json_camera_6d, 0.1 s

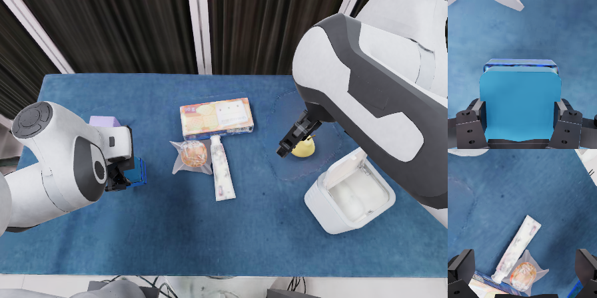R 139 -16 628, -29 53 79, -63 52 -58, 85. L -248 55 790, 14 31 94, 16 93 -33, 50. Camera 853, 0 -37 -93
{"right": {"position": [0.139, -0.016, 0.628], "rotation": [0.720, 0.670, -0.184, -0.629, 0.516, -0.581], "gripper": 0.085}, "left": {"position": [-0.248, 0.055, 0.790], "rotation": [0.976, -0.202, -0.084, 0.164, 0.930, -0.329], "gripper": 0.050}}

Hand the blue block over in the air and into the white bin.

{"right": {"position": [0.108, -0.025, 0.634], "rotation": [0.672, 0.707, -0.222, -0.656, 0.428, -0.622], "gripper": 0.085}, "left": {"position": [-0.204, 0.046, 0.764], "rotation": [0.932, -0.298, -0.206, 0.222, 0.919, -0.325], "gripper": 0.038}}
